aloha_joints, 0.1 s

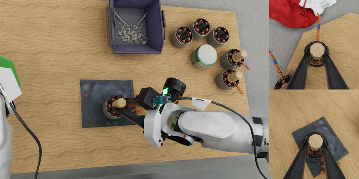R joints -56 -32 90 -5 56 -15 17, 256 11 86, 41 67 -62, 85 -52 0, 18. L joints -24 25 -11 14 -29 24 34, 355 274 81, 74 25 -62, 32 -95 0, 18. Camera 161 202 712, 18 -33 -93, -10 -94 32
[-0.411, 0.428, -0.189, 0.248, -0.500, 0.412, 0.592, 0.43, -0.970, -0.567, 1.568, -0.094, 0.971, -0.270, 0.299, 0.45]

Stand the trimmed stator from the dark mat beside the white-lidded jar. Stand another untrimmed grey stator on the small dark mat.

[-0.403, 0.448, -0.185, 0.190, -0.498, 0.431, 0.639, 0.20, -0.995, -0.610, 1.553, -0.167, 0.986, -0.284, 0.331, 0.23]
